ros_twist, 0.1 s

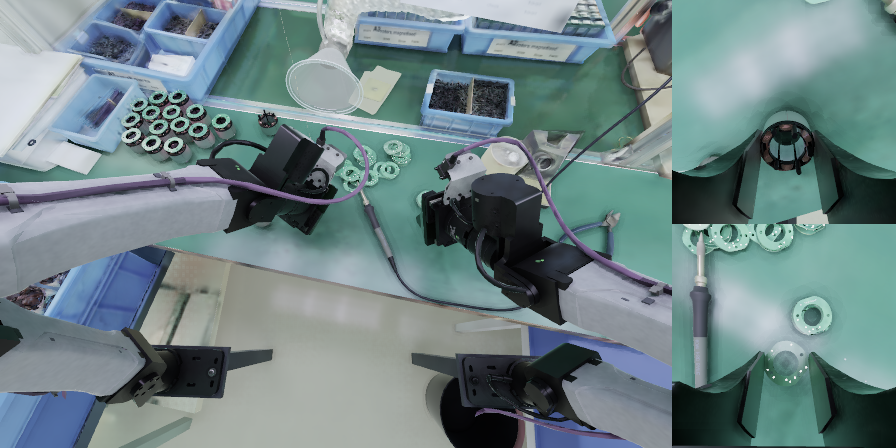R 290 -171 54, 75 29 -60, 36 -93 1, 42. L 300 78 34, 45 -27 -85, -60 -80 -5, 46. Camera 52 1 556, 39 3 -92, 3 -100 -2

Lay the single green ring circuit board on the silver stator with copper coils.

right_twist: {linear: {x: 0.000, y: 0.000, z: 0.000}, angular: {x: 0.00, y: 0.00, z: 0.00}}
right_gripper: {position: 0.030}
left_twist: {linear: {x: 0.000, y: 0.000, z: -0.005}, angular: {x: 0.00, y: 0.00, z: 0.00}}
left_gripper: {position: 0.007}
